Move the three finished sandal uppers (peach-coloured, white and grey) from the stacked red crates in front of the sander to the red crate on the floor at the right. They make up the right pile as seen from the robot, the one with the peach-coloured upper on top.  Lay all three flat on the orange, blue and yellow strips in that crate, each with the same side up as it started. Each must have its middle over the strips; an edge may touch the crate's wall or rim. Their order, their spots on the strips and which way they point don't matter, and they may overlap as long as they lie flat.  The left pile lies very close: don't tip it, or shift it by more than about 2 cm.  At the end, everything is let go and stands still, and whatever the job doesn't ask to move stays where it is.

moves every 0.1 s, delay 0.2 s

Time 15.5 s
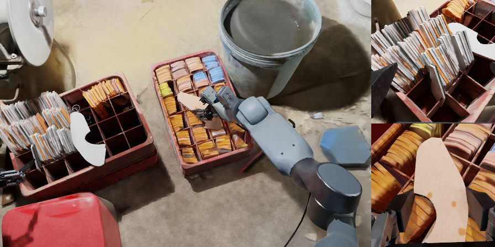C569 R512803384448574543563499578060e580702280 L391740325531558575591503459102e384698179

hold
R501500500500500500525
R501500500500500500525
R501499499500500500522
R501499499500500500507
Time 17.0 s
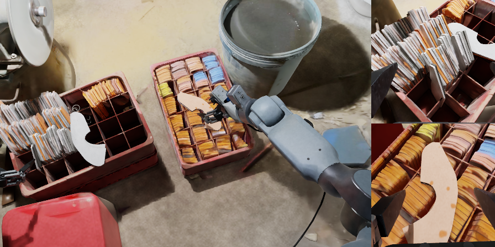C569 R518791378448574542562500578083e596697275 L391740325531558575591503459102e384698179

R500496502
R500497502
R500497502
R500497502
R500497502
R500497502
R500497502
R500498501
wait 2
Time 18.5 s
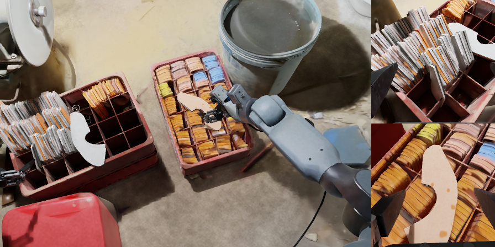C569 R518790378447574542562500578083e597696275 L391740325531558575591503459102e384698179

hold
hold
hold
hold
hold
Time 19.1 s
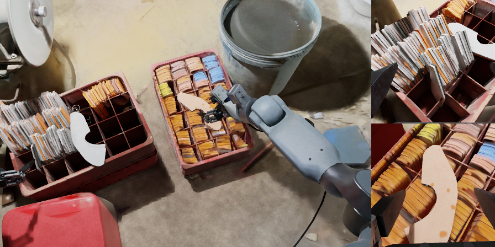C569 R518790378447574542562500578083e597696275 L391740325531558575591503459102e384698179

done
